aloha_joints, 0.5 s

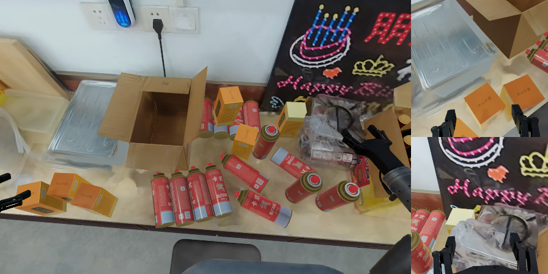R joints -2 6 35 -125 -8 49 55, 466 -337 289, 93 24 -27, 24 -97 -2, 72. L joints 76 48 -84 -97 -47 20 -71, 256 543 275, 70 -39 -60, -49 -87 0, 72. Camera 129 60 837, 47 3 -88, 7 -100 0
[1.331, 0.844, -1.459, -1.693, -0.822, 0.352, -1.247, 1.00, -0.029, 0.113, 0.607, -2.184, -0.145, 0.858, 0.958, 1.00]

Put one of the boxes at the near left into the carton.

[1.326, 0.683, -1.485, -1.889, -0.822, 0.503, -1.059, 1.00, -0.029, 0.113, 0.607, -2.184, -0.145, 0.858, 0.958, 1.00]
